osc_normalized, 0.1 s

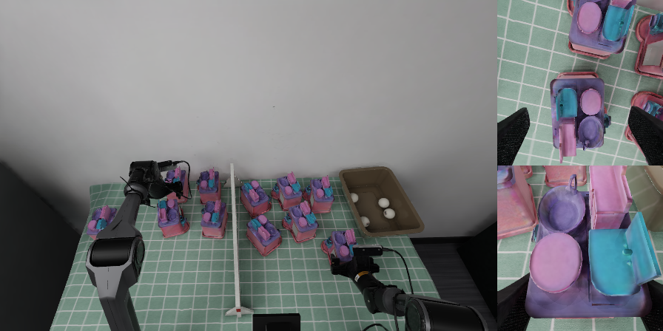R 262 -312 54, 74 -1 -67, -1 -100 0, 82. L 462 313 146, 23 5 -97, 22 -97 0, 99. Camera -66 22 919, 66 -2 -75, -3 -100 -1

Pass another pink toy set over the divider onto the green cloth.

[0.000, -0.003, 0.000, 0.000, 0.000, 0.000, -0.99, 0.009, 0.004, -0.082, -0.003, 0.040, 0.008, -0.99]
